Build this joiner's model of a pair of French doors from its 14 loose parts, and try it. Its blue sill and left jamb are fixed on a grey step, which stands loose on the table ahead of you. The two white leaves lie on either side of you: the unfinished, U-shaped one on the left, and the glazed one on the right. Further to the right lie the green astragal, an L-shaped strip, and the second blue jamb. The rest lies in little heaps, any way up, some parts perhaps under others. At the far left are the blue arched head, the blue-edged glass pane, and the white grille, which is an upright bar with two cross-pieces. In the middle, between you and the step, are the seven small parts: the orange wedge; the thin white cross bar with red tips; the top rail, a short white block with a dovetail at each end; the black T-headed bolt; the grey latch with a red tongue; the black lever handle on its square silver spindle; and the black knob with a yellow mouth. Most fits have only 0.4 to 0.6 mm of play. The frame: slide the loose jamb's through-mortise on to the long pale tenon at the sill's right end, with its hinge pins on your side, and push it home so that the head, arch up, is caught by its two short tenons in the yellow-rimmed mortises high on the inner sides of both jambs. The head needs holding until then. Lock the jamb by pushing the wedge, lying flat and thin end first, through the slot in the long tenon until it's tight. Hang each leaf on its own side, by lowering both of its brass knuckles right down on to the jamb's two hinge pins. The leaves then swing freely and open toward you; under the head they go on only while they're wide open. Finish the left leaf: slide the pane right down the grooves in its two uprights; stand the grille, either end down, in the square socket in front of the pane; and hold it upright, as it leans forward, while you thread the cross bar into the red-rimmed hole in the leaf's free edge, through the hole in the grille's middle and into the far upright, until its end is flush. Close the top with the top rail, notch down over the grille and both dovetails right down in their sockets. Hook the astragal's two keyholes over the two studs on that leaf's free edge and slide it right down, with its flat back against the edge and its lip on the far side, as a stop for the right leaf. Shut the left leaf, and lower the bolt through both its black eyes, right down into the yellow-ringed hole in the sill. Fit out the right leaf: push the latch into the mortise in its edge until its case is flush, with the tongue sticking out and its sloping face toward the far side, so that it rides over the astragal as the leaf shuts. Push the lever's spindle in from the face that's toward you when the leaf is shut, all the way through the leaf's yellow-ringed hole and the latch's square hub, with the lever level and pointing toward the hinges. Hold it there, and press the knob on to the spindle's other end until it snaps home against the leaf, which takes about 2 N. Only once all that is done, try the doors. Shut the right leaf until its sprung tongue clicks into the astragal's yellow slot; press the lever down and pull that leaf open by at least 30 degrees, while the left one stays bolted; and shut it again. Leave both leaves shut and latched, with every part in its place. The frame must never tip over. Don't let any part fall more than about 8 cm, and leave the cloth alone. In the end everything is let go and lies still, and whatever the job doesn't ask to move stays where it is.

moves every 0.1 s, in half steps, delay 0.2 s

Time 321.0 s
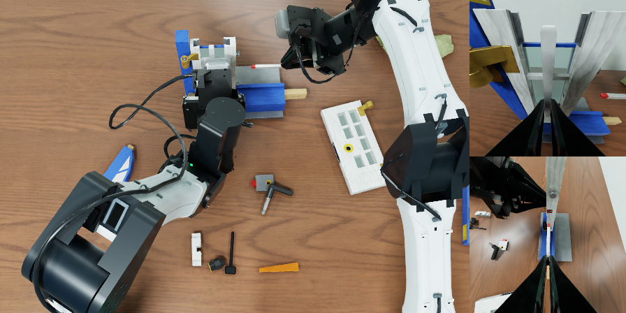C571 R523689354430571496497502600004 L494692355498527596600500502008

L504506498
L504506498
L503506500
L504506498
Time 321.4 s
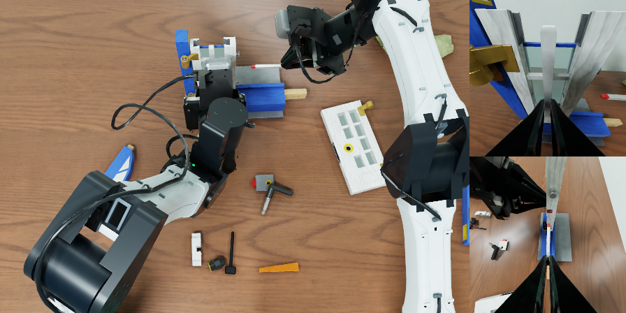C571 R523689354430571496497502600004 L494692355496526596600500504008

L503506500
L503504500
L503504500
hold
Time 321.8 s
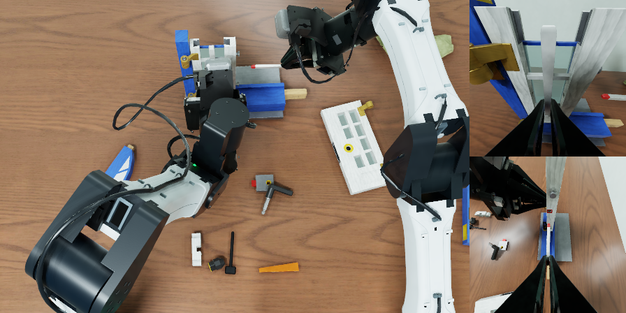C571 R523689354430571496497502600004 L494692355496527596600500504008

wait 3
R491500498498500496497
R486500495498500493497
R481500497500500492497
R483502498498500493497
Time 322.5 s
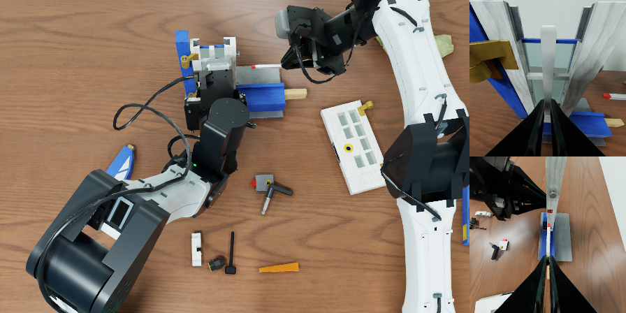C571 R523689354430572496497502600004 L494693355496527596600500504008

R479498500501500493497
R479502502501502493497
R480508504498502493497
R480506504
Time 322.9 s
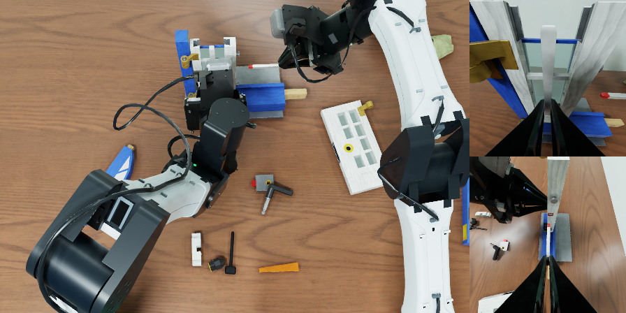C571 R522688353432573496497502600004 L494693355496527596600500504008

R485506505
R489518501
R492522500494500497497
R493522499494500497497
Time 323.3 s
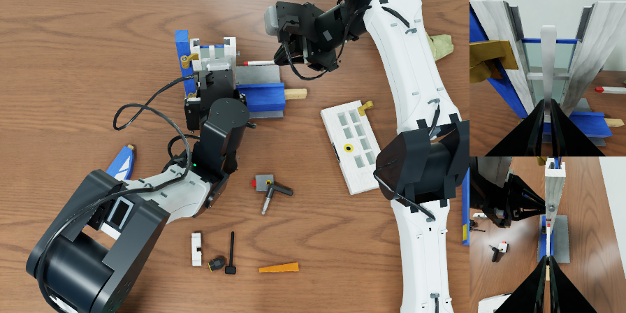C571 R520686354433574498497500600004 L494693355496527596600500504008

R492522500
R492520500
R493518499
R496514499
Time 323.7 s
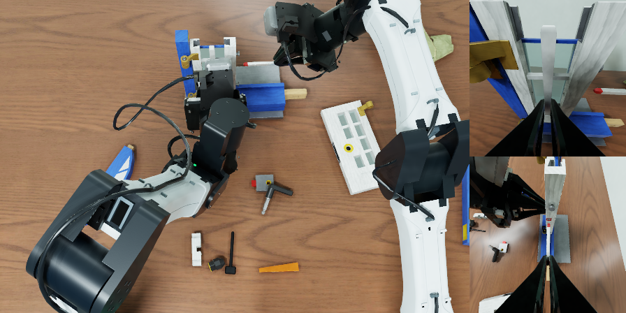C571 R520687354433574497498501600004 L494693355496527596600500504008

hold
R501496501
R501496499
R500496500
